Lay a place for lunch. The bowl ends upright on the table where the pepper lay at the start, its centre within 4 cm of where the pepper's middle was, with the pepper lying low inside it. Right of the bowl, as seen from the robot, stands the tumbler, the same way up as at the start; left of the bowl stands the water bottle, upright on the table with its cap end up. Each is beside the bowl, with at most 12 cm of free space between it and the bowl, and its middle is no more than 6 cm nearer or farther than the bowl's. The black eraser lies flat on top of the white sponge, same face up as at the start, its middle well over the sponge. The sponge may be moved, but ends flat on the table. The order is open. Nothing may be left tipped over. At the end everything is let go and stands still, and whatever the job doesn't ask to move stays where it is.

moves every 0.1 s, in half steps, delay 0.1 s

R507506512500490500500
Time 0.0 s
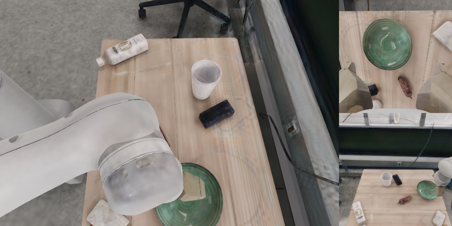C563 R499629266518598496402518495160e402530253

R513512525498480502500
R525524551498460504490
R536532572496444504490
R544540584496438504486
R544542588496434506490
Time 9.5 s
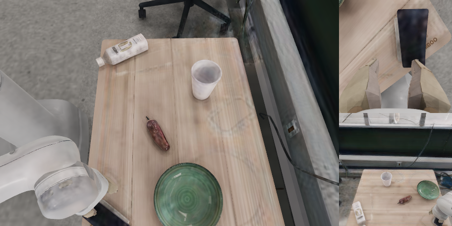C563 R458661272501600500432501427081e389533248

R576492612500512498500
R576498612500510500500
R574500612502510500500
R574504614502512498500
R574506612500514498500
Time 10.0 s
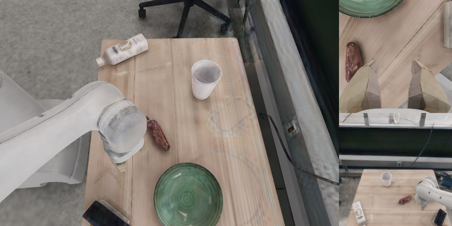C563 R477660298502600500421502438081e413538254

R567518606500514500500
R559528595502514500500
R539528562502510500500
R522524537500506500500
R509514512
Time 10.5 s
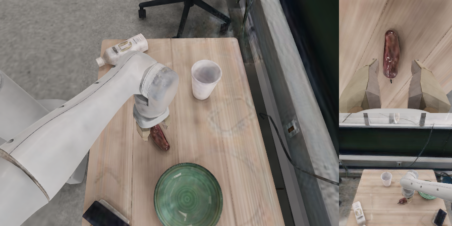C563 R490666318502600500414502448081e432544262

R504504506
hold
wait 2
R500514498
R500528498
R500544502500500502493
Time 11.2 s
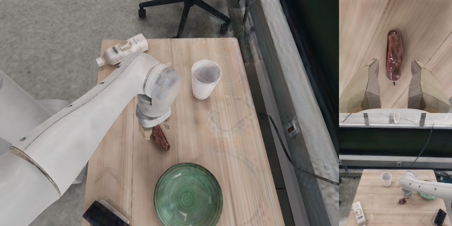C563 R490670318502600500414502448080e436548263

R498554502500500502493
R498544502500500500483
R498528502500500500487
R498512502502500500460
R498504502502500500460
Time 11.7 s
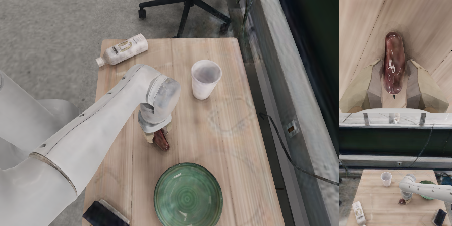C563 R490677318502600500414502449050e439552263

R498502500500500500460
R498502500500500500461
R498500500500500500461
R500500500500500500462
R500490500
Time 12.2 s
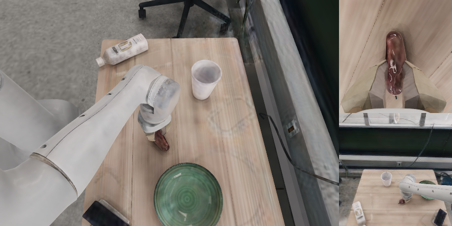C563 R490677318502600500414502449040e438551263

R498480500
R500464500
R500452502
R502458502
R504466502
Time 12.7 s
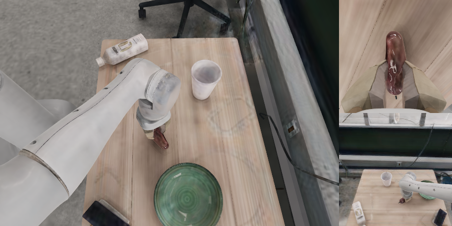C563 R490670318502600500414501449040e436548263

R502482502
R500492502
R500496502
R500496502
R500496502
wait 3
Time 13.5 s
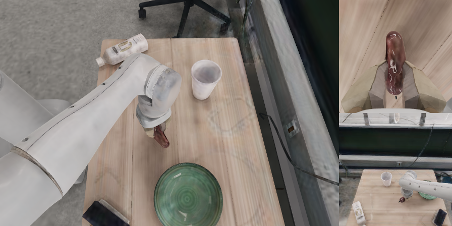C563 R490668318502600500414502449040e434546263

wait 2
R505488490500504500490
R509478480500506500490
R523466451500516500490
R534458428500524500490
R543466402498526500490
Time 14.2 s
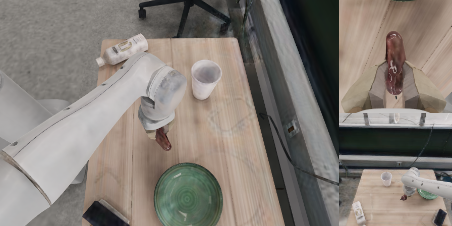C563 R494661310502600500409502458040e431545261

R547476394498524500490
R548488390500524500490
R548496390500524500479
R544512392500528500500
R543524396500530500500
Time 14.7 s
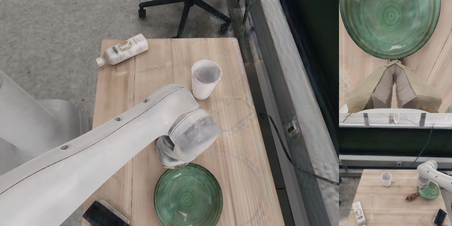C563 R507657284503600500402503478000e427545256

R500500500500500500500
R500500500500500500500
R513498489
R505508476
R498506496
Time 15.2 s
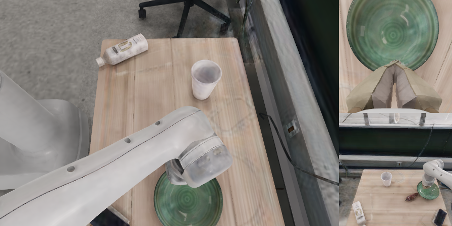C563 R510657279503600500401503484000e428548255

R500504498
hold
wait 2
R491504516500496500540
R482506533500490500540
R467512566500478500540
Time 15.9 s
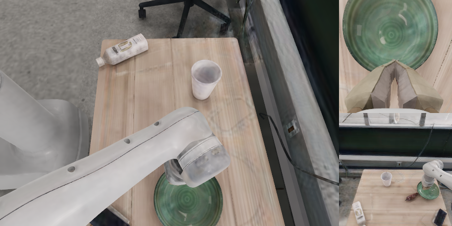C563 R507659281502600500402502481030e428548255

R457518588500470500538
R455526594500462500532
R459530588500458500518
R473526559500468500508
R484520535500480500500
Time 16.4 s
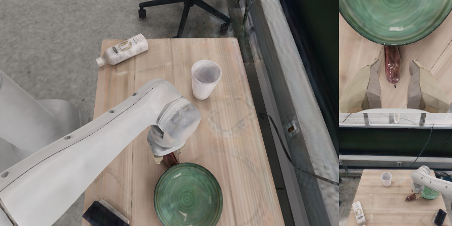C563 R498666300502600500412502452076e430547258

R493510516500492500500
R497502510
R502500506
R502500504
R502500504
R500500504
R500500504
R502498504
R502498504
R500500504
R500500504
R502498504
R502498504
R500500504
R500500504
R502498504
R502498504
R500500504
R500500504
R502498504
R502498504
R500500504
R500500504
R502498504
R502498504
R502512506
R502526508
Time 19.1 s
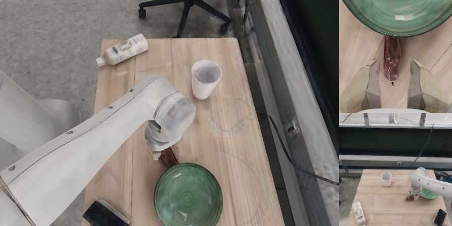C563 R497668302502600500414502449077e432549258

R500542508
R498550504
R498540502500498502485
R498528502500498502485
R500514502500500500460
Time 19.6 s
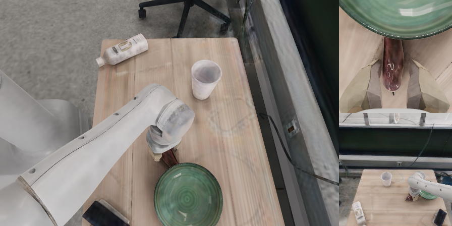C563 R497677303501600500414501448064e435552258

R500504502500500500460
R500500500500500500460
R500500500500500498461
R500500500500500498462
R500500500500500500462
